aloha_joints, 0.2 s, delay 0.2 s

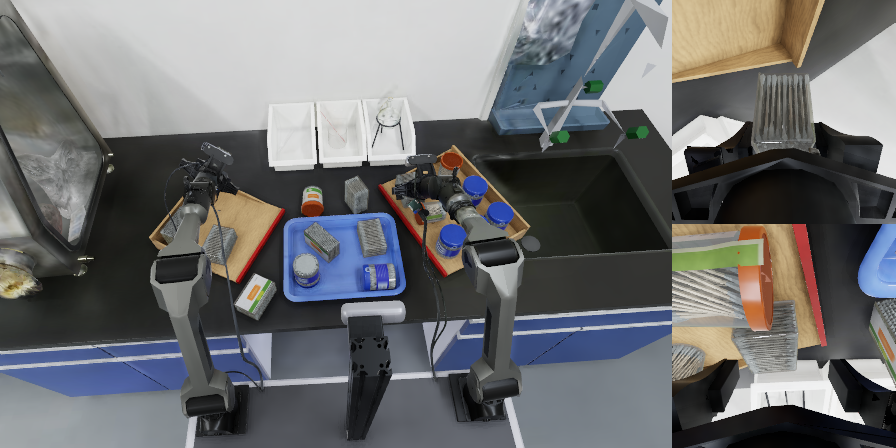R joints 6 125 -95 8 29 -5, 558 -217 95, 61 14 -78, -13 99 8, 83. L joints 5 123 -96 7 13 29, 603 354 159, 82 10 -56, 24 82 51, 45. Camera -174 33 1032, 55 -2 -83, -5 -100 -1
[0.083, 2.146, -1.677, 0.123, 0.228, 0.513, 0.54, 0.112, 2.175, -1.665, 0.147, 0.498, -0.085, 0.98]

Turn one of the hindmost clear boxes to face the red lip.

[0.175, 2.210, -1.859, -0.189, 0.597, 0.780, 0.33, 0.104, 2.181, -1.652, 0.069, 0.449, -0.103, 1.00]
